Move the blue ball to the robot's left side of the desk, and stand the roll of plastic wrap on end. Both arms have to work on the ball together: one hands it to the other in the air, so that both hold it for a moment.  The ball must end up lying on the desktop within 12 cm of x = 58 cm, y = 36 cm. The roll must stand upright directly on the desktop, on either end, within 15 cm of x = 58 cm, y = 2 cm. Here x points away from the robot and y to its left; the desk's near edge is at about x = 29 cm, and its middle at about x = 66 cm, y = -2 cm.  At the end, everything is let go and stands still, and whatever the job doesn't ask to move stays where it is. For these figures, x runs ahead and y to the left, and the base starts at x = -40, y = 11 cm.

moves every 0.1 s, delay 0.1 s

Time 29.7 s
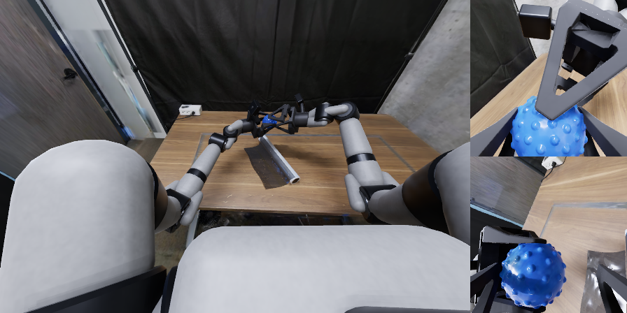C546 R541591388420536547555576535089e584583287 L539590386596500528528522406054e458589289

R515503489499501495500e517497489 L466512495495493503490
R511506493501502492500e517496490 L469514499493490505490
R508510496502502488500 L470518501491487507490
R504513497502502486500 L469520502490486507490
R502514498503502486500 L468521502490486507490
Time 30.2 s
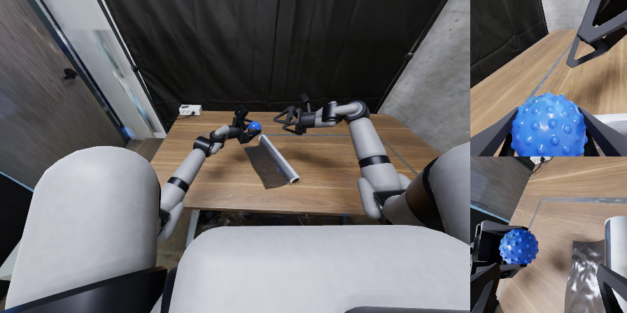C546 R546592384425545549564568536089e590582284 L524597385590513542540513410054e447591281

R504514498503503486500 L469521502490486507490
R504514498503503486500e508498494 L469519501490486507490
R504514498503502486500e508497495 L469519501490486507490
R505513498502502486500 L469519501490486507490
R505511499503503486500 L470519501490486507490
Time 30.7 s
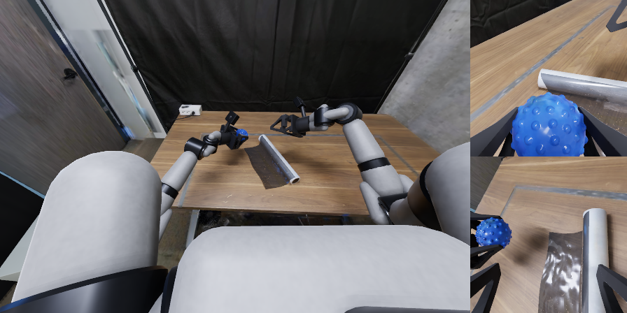C546 R546599383439559553579549537089e592582281 L509608386575534558560504420054e441592276

R502512498503502487500 L470518501490486507490
R503512498503502487500 L469518502490486507490
R505512498503503486500 L470518502490487507490
R504511498503503486500 L473517501492488507490
R503511499503503487500 L476516501493489506490
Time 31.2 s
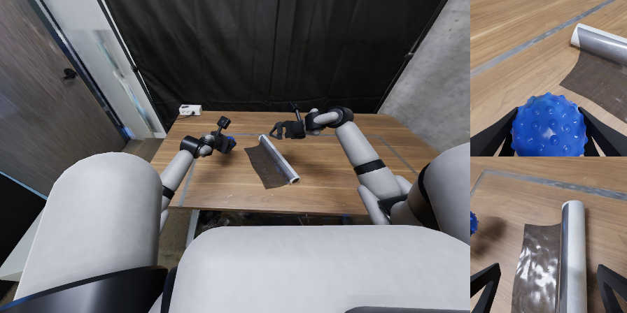C546 R547605381457570558590526536089e591584280 L493619386552555565578500437054e440592274

R503511499503502487500e490510497 L483516502495492504490
R503510498503502487500e488512497 L489517502497495502490
R498507497501501493500 L493513501498497501490
R498505498501500495500 L496512500
R502504499501501494500 L499511501
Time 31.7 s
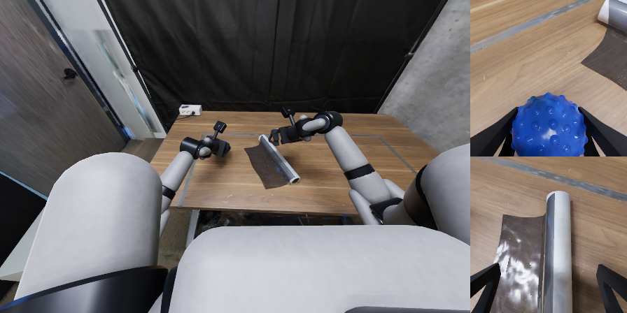C546 R548609381470574561593509534089e588587280 L488625387545561565582500443054e440592274

R501503499502501494500e489509497 L498513501
R502501500502501496500e487511497 L500510500
R496503497 L501508500
R497502497499500499500 L501507500
R500500499 L501508500
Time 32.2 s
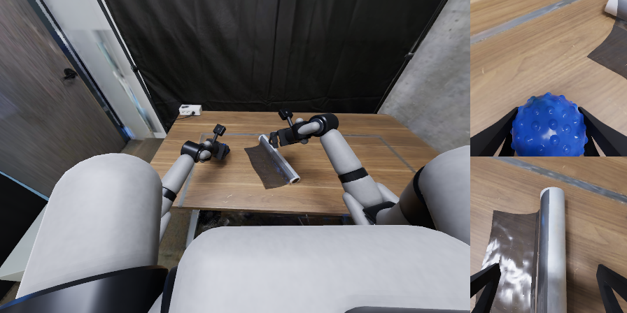C546 R549611381476575562594502534089e585589279 L487630387544561566583500444054e441593274

R500500500501501498500 L501510500
Re492506498 L501508500
Re492506498 L502505499
R496500498 L502502500
R498500498 L502501500
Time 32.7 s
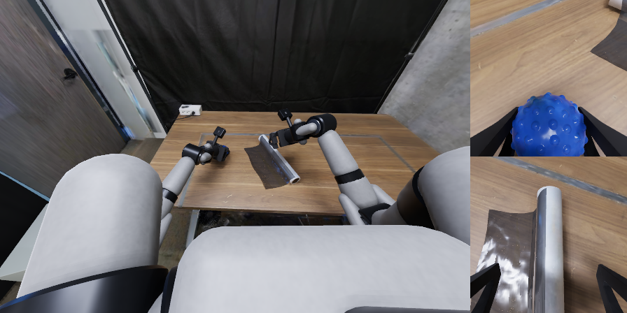C546 R549612381479575563595499533089e584591279 L487633387544561566583500444054e442593274

hold
hold
hold
hold
hold
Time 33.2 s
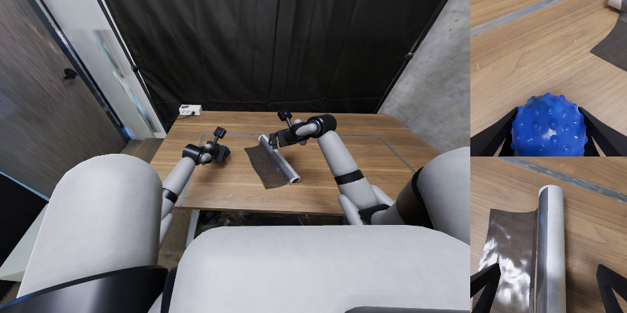C546 R549612380478575563594500533089e583591279 L487633387544561566583500444054e442594274

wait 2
R500505501496499498500 L500499500500499500537
R501513502493499497500 L500499500500499500537
R502522505489499495500 L499499500500500500527
R501523507487499495500 L499499500500500501508
R500523507487499495500 L495491495
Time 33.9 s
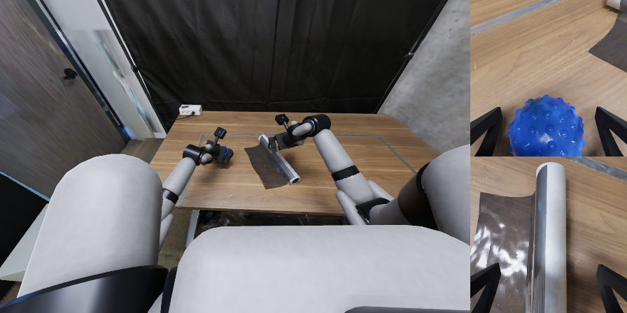C546 R549620380481583552594500534089e582588282 L488633387545561566583499444089e442594273

R500521507489500495500 L492483489
R499520507491500496500e488485519 L487475483
R498518506492500497500 L482476481
R498512505495499497500 L486481483
R499506505497499498500 L489486486
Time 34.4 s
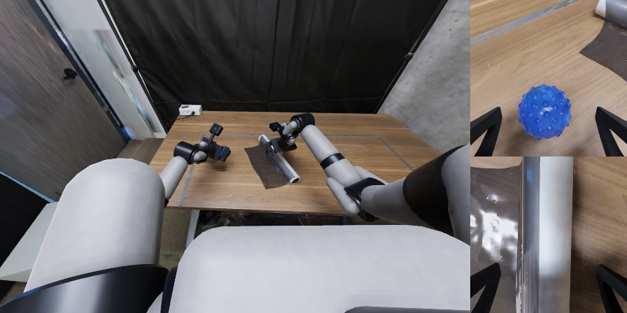C546 R549633382487592536594500534089e578582291 L484624381545560566583500444089e436593269

R500504505498500499500 L490487488
R500503505 L490488490
R498503504499500499500 L492490492
R499502504 L494492493
R500499505 L496494495
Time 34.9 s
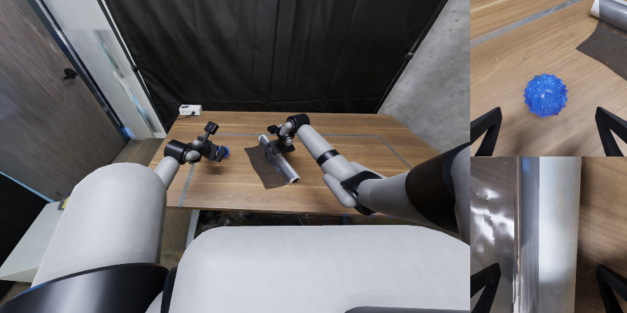C546 R549637382488594531594501534089e576579294 L481618376545560566583500444089e433592265

R500497505501500499460 L496495496
R500497503501500499460 L495494495
R500497503501500500460 L494492495
R501498502501500500479e504493502 L495493495
R500498502501500500489e504492502 L496495496
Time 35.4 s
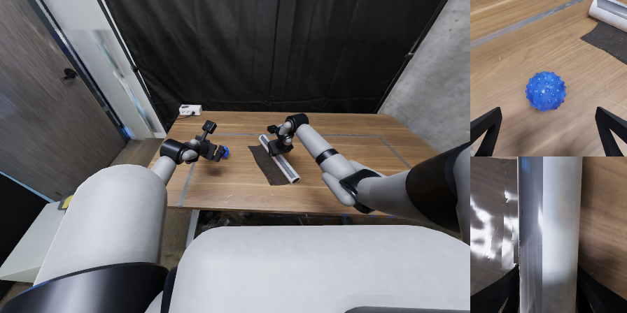C546 R549637383488594531594501534046e575579295 L479616374545560566583500444089e431592263

R501497502501500499489 L497497498
R503497502500500499489 L498498499
R502497502 L498498499
R502497502 L498498499
L498498500
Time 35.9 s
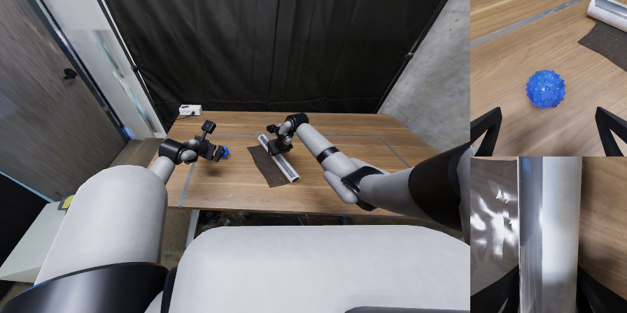C546 R548636383488594531594501534046e576577295 L479615373545561566583500444089e431592263

L499498500
L499498500
L499497500
L499498500
hold
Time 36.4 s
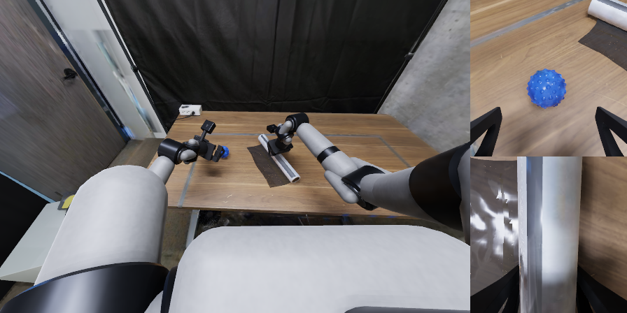C546 R549636383488594531594501534046e576577295 L478615373544561566583500444089e431592262

hold
hold
R500485500503500501504
R500471500506501502500
R502461500511501504500
R506461499514500506500
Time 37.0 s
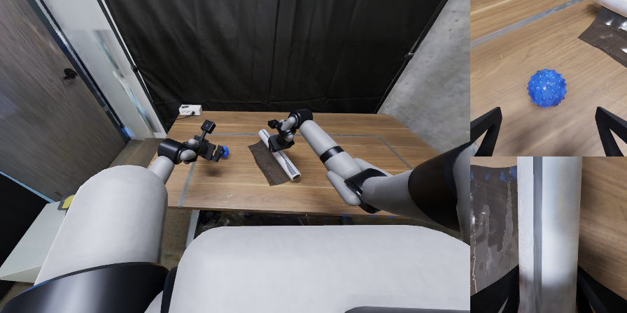C546 R548627385486591539594500534046e578578293 L478615373544561566583500444089e431592262

R510470497515500506500
R512476498516501506500
R510477499516500506500
R510476499517500507500
R510476500517499507500e508518473
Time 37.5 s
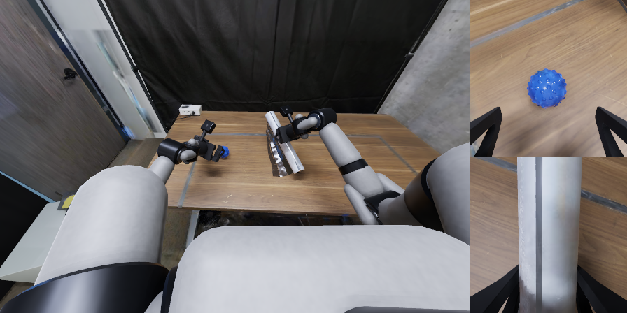C546 R553610387479574564594499533046e587585282 L478615373544561566583500444089e431592262

R507478498516499507500e504518473
R506481499516499507500
R505481499517498508500
R509482499517499507500
R507484498516499507500
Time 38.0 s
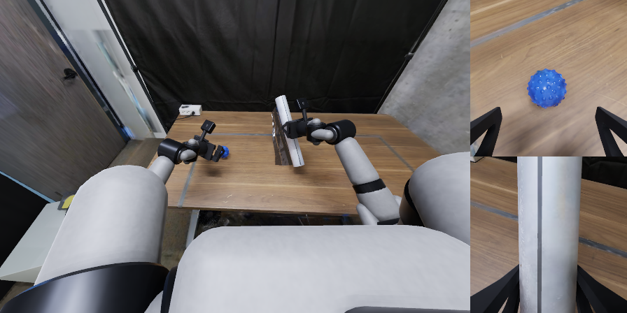C546 R558596388471543585595500533046e591592269 L478615373544561566583500444089e431592262

R507485499516499507500
R508485499517499506500
R508487499517499506500
R507489499517498506500
R508493500517499506500
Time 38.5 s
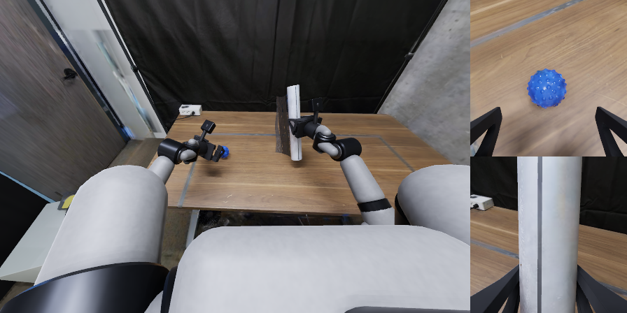C546 R562588389467514593594500533046e590597261 L478615373544561566583500444089e431592262

R509497500516499506500
R508500500516499507500
R509501501517499507500
R508504500516499506500
R507505500515499505500
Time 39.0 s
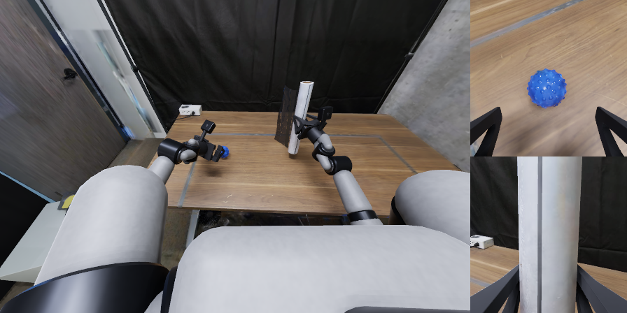C546 R568585390467481592594500534046e583602258 L478615373544561566583500444089e431592262

R503506500511499504500
R500509500506499503500
R498505499504499501500
R497503500
R496504500
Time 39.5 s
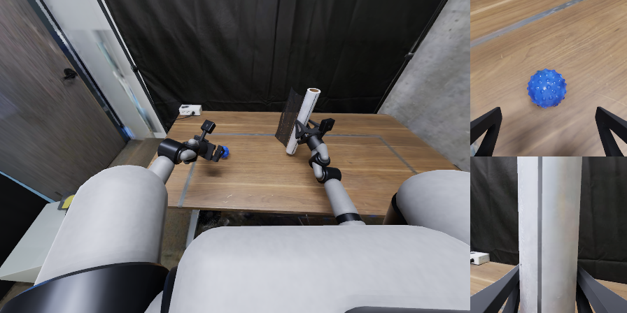C546 R571590390470467589595502532046e577604259 L478615373544561566583500444089e431592262

R495504500
R495505499
R495505499
R495502499
R495500500
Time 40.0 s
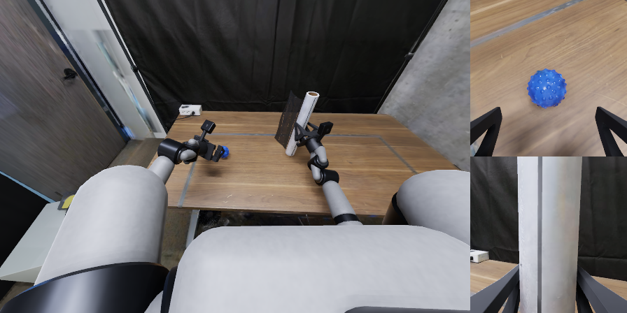C546 R571593390470466589595502532046e576605260 L478615373544561566583500444089e431592262

R496498500
R496498500
R495498499
R496498499
R497498499
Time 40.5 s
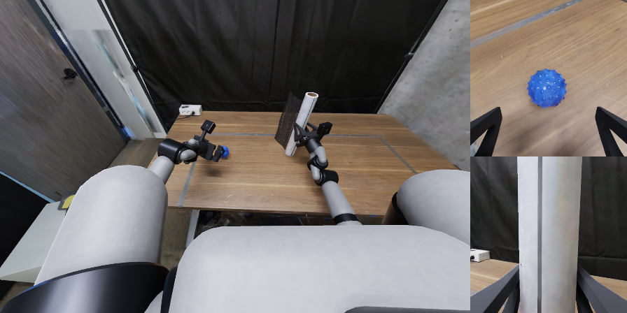C546 R571594390469466589594501533046e576605260 L478615373544561566583500444089e431592262

R498498500
R499499500
hold
hold
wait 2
R500499500500500500540
